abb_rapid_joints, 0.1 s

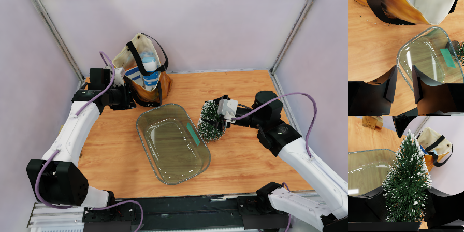R joints 25 57 51 -5 -44 -40, 261 -80 301, 36 92 -15, 81 -24 53, 55. L joints -7 84 78 -42 15 -9, 371 212 213, 61 -34 -72, -17 -94 30, 30. Camera -129 38 872, 55 0 -83, -4 -100 -2
T_ROB_R: MoveAbsJ [24.9,57.3,50.8,-5.1,-43.6,-40.2], vmax, fine, tool0;
T_ROB_R: g_MoveTo 55.0;
T_ROB_L: MoveAbsJ [-6.9,84.2,78.1,-41.7,15.1,-9.0], vmax, fine, tool0;
T_ROB_L: g_MoveTo 29.8;

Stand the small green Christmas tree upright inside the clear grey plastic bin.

T_ROB_R: MoveAbsJ [24.6,58.2,62.8,-14.4,-44.2,-40.8], vmax, fine, tool0;
T_ROB_R: g_MoveTo 15.2;
T_ROB_L: g_MoveTo 30.3;
